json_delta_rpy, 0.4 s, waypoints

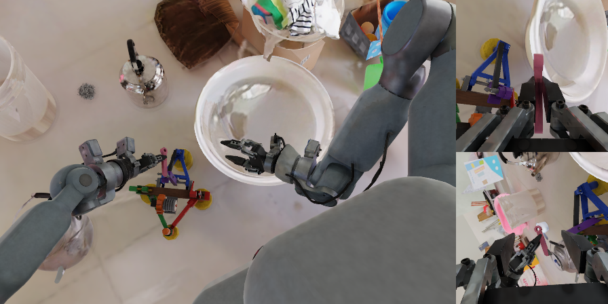R 369 -51 346, 70 61 -36, -44 -2 -90, 59. L 442 117 299, 20 -61 -77, -17 -79 59, 9. Camera 110 68 1198, 28 -14 -95, -44 -90 0

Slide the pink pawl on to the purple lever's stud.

{"right": {"position": {"x": -0.2, "y": 0.3, "z": -0.1}, "rotation": {"roll": -0.1, "pitch": 0.0, "yaw": 0.1}}, "left": {"position": {"x": -12.6, "y": 64.6, "z": -22.6}, "rotation": {"roll": 23.9, "pitch": -9.0, "yaw": -14.3}, "grip": 0.00}}
